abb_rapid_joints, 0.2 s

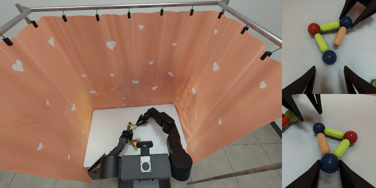R joints -62 3 82 -31 15 67 -56, 461 43 31, -39 78 -48, 88 47 4, 33. L joints 4 -29 -41 117 20 27 -57, 360 130 49, 66 -23 -72, -34 -94 0, 51. Camera -117 26 1252, 63 -2 -78, -3 -100 -1
T_ROB_R: MoveAbsJ [-61.7,3.3,82.4,-31.4,14.6,66.7,-55.6], vmax, fine, tool0;
T_ROB_R: g_MoveTo 33.0;
T_ROB_L: MoveAbsJ [4.3,-29.2,-41.0,117.1,19.8,27.4,-56.6], vmax, fine, tool0;
T_ROB_L: g_MoveTo 50.7;

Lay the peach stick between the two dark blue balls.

T_ROB_R: g_MoveTo 22.9;
T_ROB_L: MoveAbsJ [4.7,-29.2,-41.1,117.1,19.8,27.3,-56.8], vmax, fine, tool0;
T_ROB_L: g_MoveTo 51.6;
